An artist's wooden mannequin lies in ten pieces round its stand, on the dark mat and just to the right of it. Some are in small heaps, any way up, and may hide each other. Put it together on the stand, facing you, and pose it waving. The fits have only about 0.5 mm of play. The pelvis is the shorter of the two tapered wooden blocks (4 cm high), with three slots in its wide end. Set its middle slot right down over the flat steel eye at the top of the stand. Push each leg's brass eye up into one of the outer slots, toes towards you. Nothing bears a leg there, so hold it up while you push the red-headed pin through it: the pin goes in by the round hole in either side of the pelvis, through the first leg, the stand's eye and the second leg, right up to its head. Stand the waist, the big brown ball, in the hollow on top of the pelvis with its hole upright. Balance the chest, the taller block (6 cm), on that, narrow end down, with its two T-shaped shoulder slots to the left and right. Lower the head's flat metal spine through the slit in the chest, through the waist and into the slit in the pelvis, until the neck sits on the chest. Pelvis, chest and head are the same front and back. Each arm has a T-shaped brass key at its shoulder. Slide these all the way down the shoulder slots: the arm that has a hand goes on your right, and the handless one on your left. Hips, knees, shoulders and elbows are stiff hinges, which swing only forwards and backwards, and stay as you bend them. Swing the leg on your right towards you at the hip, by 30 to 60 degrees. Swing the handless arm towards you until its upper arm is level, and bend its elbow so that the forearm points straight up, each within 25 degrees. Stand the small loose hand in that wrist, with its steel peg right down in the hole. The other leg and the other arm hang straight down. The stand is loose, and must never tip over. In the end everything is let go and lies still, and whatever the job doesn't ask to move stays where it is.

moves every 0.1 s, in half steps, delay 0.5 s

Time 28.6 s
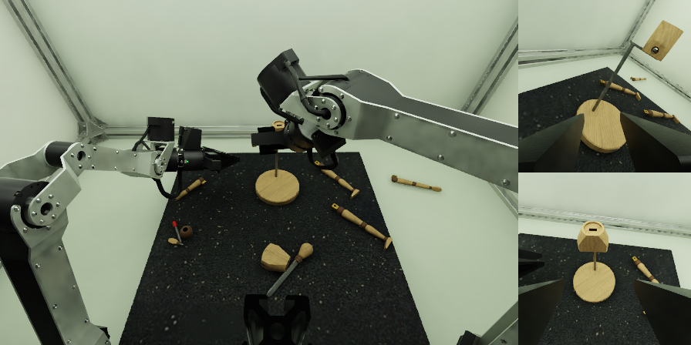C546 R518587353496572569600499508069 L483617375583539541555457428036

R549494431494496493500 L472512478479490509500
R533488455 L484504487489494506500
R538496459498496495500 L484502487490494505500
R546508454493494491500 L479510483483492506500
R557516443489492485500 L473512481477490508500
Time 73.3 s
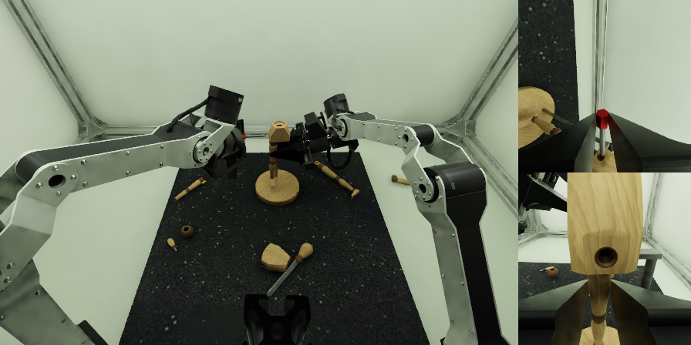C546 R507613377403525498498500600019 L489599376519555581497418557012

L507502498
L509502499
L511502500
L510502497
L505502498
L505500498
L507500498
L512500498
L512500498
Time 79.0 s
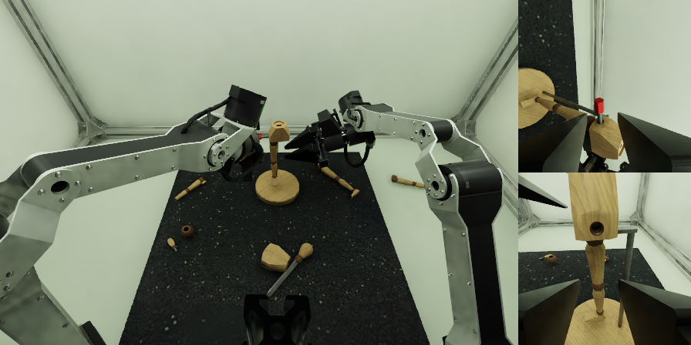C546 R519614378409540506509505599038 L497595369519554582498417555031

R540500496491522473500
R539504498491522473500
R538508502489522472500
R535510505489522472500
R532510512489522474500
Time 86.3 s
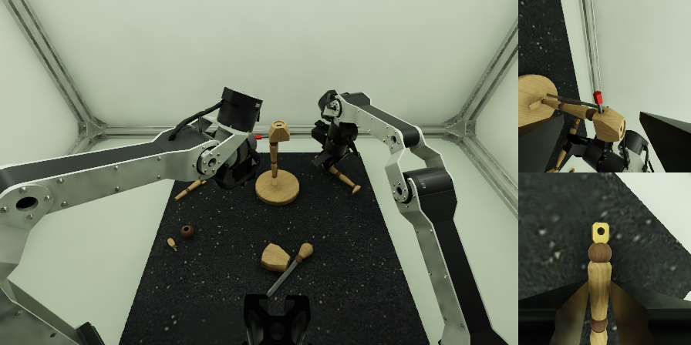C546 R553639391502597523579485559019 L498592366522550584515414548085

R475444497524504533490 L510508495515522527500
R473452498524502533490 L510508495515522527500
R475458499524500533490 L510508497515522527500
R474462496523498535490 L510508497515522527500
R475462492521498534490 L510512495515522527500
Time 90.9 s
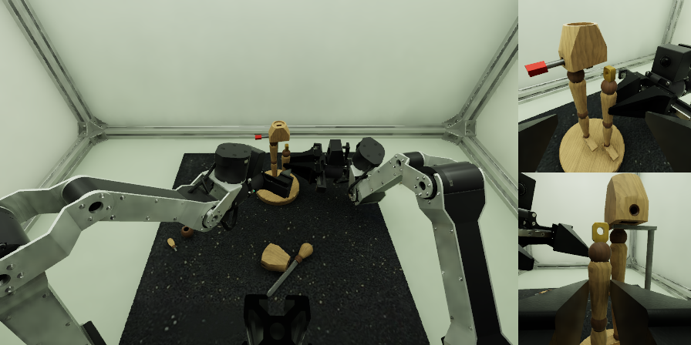C546 R515616371401493511511501599019 L509611363550535579584501446087

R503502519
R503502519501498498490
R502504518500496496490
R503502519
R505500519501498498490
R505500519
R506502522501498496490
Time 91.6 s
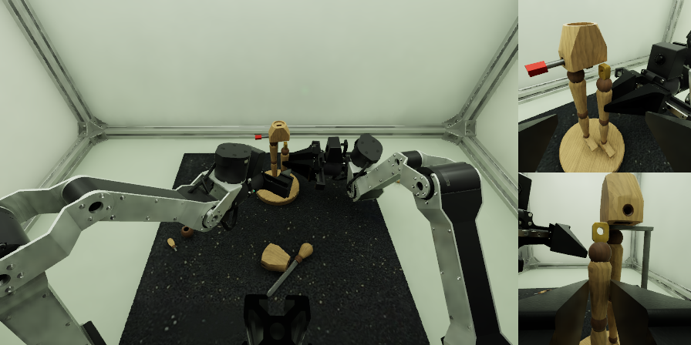C546 R514616373401493509509501600019 L509611363550535579584501446087

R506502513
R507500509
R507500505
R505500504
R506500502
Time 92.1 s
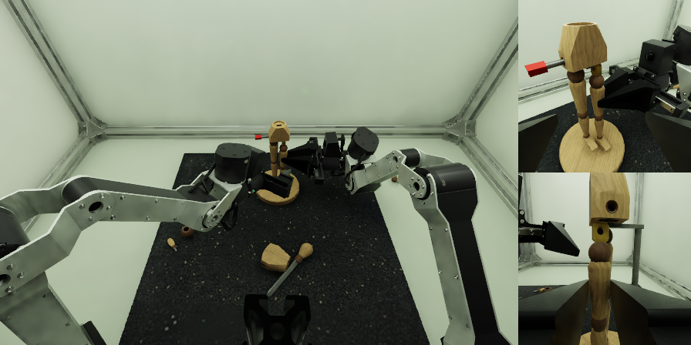C546 R514616376400495506506500600019 L509611363550535579584501446087

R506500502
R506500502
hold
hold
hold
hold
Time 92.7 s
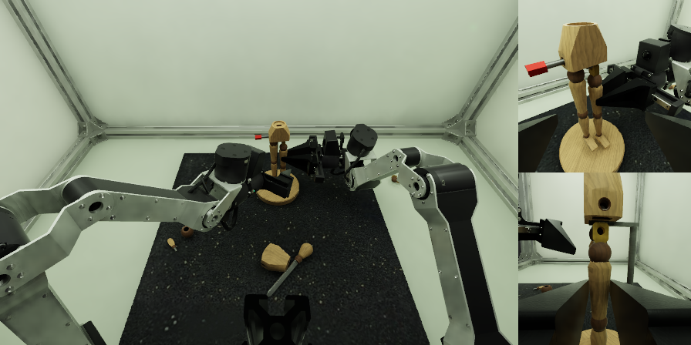C546 R515617377400496506506500600019 L509611363550535579584501446087

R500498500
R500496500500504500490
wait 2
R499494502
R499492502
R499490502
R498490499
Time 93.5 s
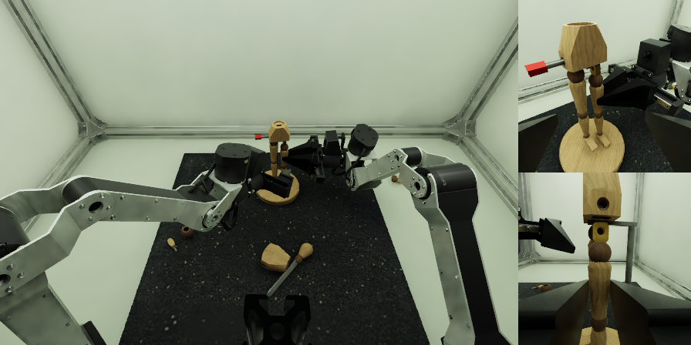C546 R515617377400497506506500600019 L509611363550535579584501446087

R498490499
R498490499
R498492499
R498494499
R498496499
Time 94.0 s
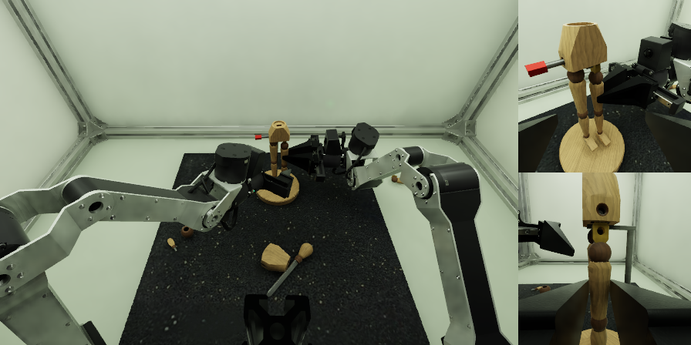C546 R515615377400497507507500600019 L509611363550535579584501446087

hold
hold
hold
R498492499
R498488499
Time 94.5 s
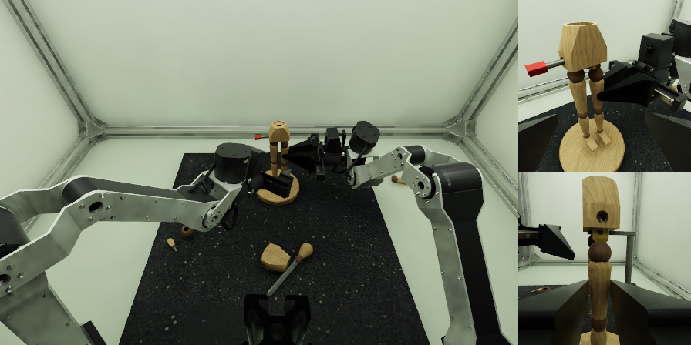C546 R515614377400497507507500600019 L509611363550535579584501446087

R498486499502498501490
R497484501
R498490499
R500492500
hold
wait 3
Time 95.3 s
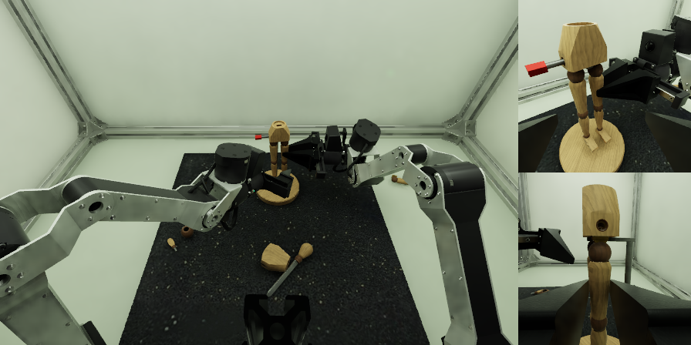C546 R515612378400496507507500600019 L509611363550535579584501446087

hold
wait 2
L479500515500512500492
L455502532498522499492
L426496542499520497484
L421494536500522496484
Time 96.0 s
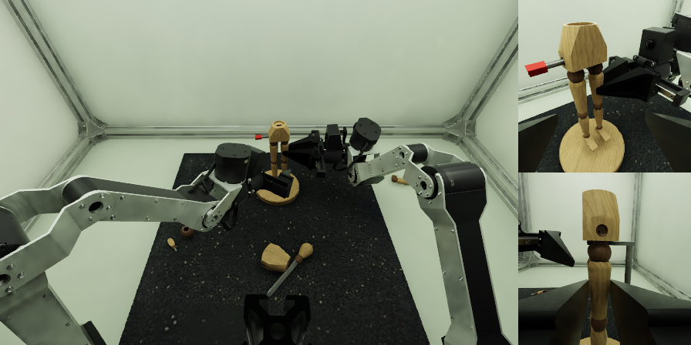C546 R515612377400496507507500600019 L509611363550535579584501446087

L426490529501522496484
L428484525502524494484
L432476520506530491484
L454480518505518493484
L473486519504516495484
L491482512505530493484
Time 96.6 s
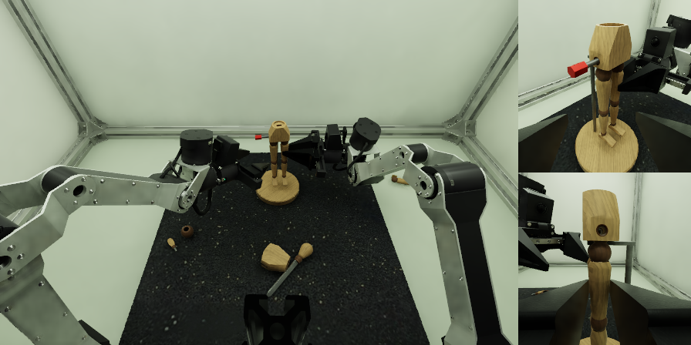C546 R515612377400496507507500600019 L495611370567535565570499428063

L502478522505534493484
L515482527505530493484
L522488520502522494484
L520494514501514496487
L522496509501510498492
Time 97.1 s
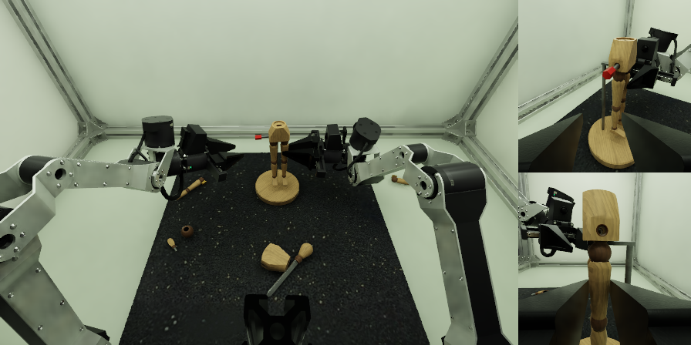C546 R515612377400496507507500600019 L487605372583528548550499413033

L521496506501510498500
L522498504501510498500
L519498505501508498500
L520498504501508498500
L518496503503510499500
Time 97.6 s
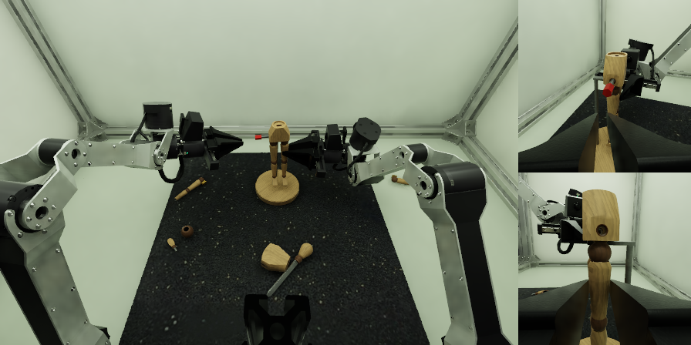C546 R515612377400496507507500600019 L490602375591524534535499406007

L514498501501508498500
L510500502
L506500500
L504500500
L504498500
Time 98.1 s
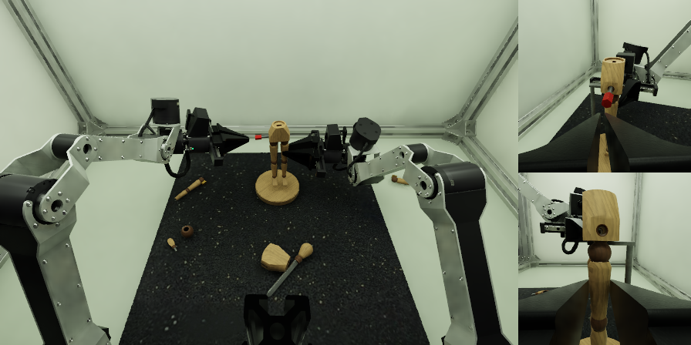C546 R515612377400496507507500600019 L493601377593522528529500404004

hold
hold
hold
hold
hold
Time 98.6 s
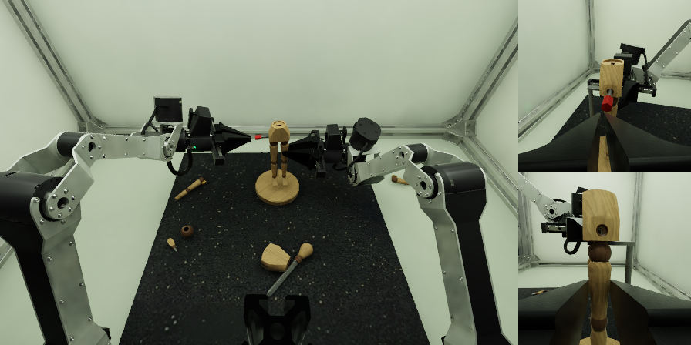C546 R515612377400496507507500600019 L495601377594521526527500404004

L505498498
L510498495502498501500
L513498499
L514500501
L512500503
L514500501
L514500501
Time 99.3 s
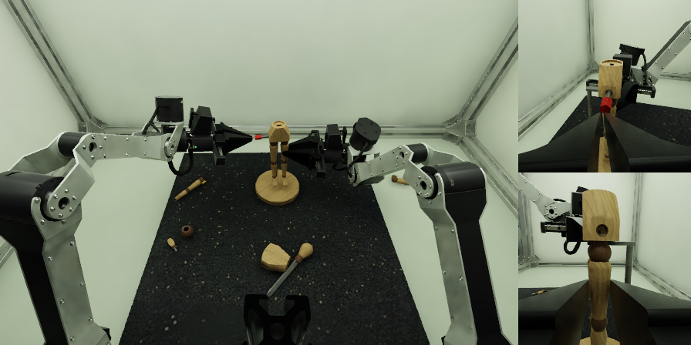C546 R515612377400496507507500600019 L496601377594521525526500403004

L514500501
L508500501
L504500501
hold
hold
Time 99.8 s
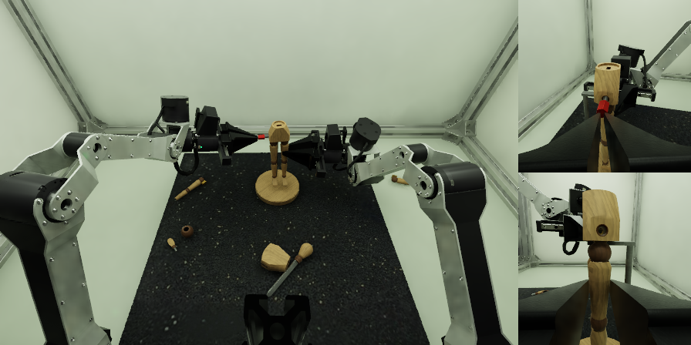C546 R515612377400496507507500600019 L499601376594521526526500403004

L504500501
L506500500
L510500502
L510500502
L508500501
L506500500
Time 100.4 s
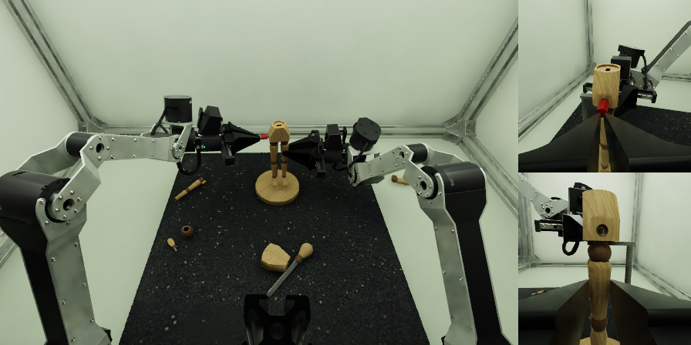C546 R515612377400496507507500600019 L500601376594521526526500404004

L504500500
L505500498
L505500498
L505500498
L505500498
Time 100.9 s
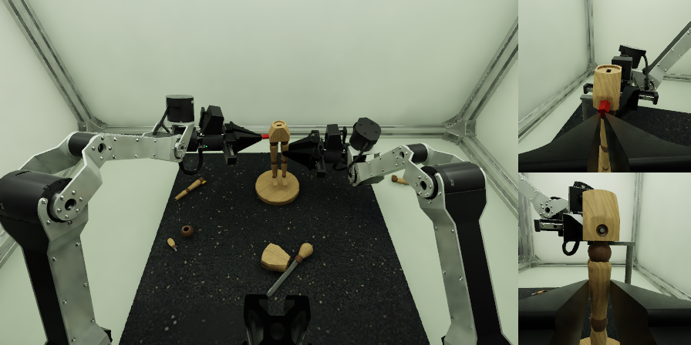C546 R515612378400496507507499600019 L501601377594521526527500404004

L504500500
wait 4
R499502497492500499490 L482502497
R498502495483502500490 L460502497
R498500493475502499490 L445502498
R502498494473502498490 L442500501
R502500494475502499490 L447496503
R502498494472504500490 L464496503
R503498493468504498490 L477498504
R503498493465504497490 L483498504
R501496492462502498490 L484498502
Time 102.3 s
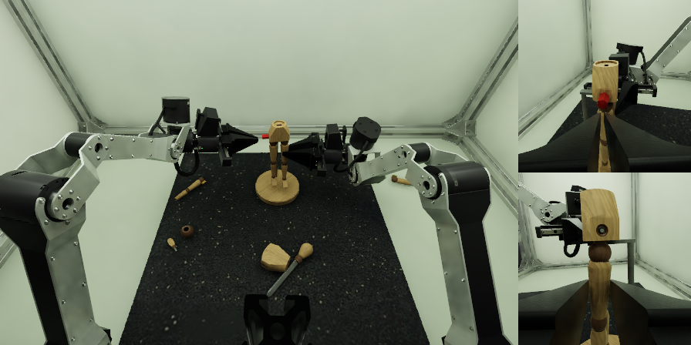C546 R515612376400498507507513599019 L497602376594521525525500403004

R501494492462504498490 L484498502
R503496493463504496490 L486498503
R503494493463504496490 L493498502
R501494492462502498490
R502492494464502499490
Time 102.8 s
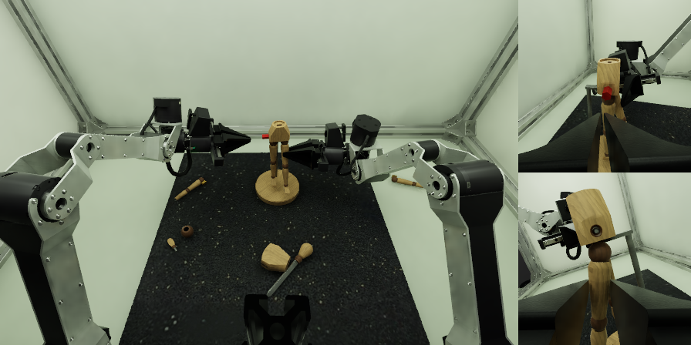C546 R515612374400502507507539592019 L494601376594521525526500403004

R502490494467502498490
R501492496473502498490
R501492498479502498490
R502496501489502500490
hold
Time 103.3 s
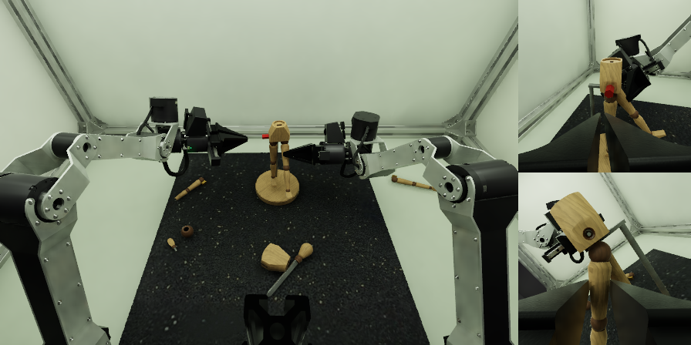C546 R515610372400506507509565575019 L492601376594521526527500404004

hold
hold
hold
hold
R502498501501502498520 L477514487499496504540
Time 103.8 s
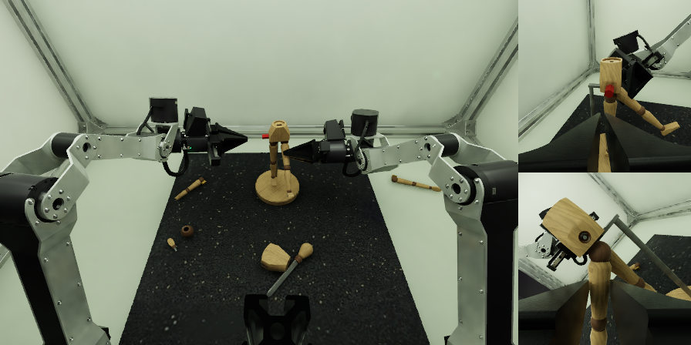C546 R515609371401508507510576564019 L492601376594521526527500404004

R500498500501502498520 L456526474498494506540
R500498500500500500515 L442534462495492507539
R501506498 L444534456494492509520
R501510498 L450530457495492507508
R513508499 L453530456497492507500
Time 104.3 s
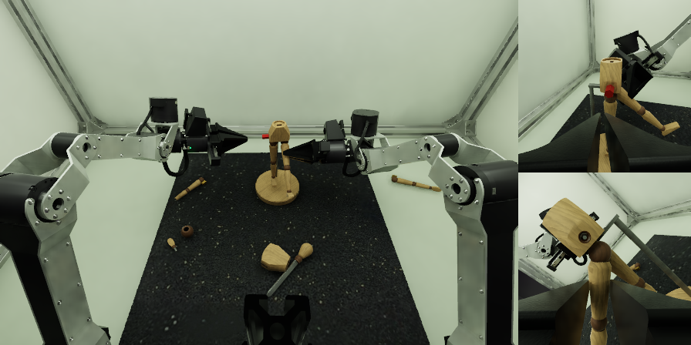C546 R515609371401508507511576564022 L491602376594522527527501404017

R527508498 L452534453497492507500
R534506501496500499500 L456532455495494507500
R539504500 L456534455495494507500
R537498499 L454536454494492509500
R536492501 L456536455495492507500
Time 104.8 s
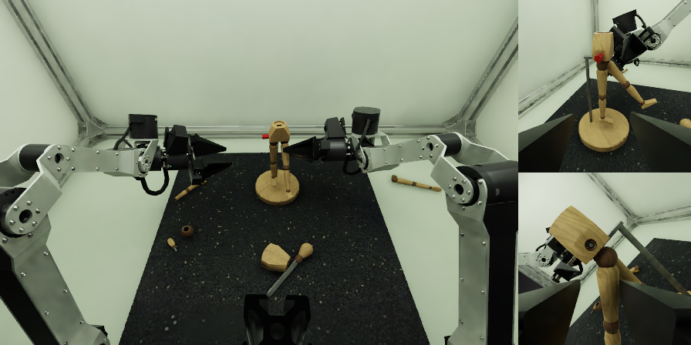C546 R515608371401508508511575565037 L479609368591528531532501405056

R537490499 L455538456495492507500
R537488498 L453540456494492509500
R535488499 L456540459494492509500
R522490500 L455538461494490509500
R508492501 L451542461494490509500
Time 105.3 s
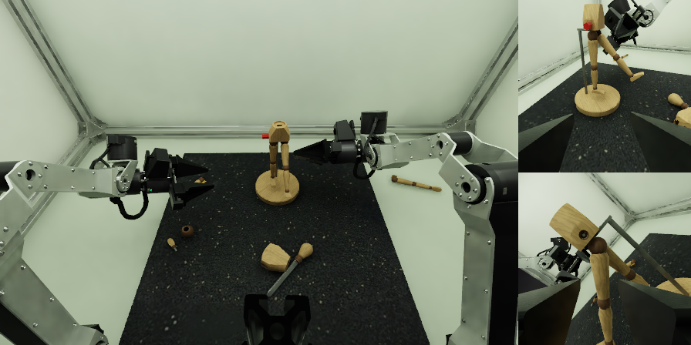C546 R522610371401509507511576564037 L468617357587534535537501407056

R503496499 L452542464494490509500
L454542465493492508500
L457538466493492508500
L462534470493492506500
L469528475494494504500
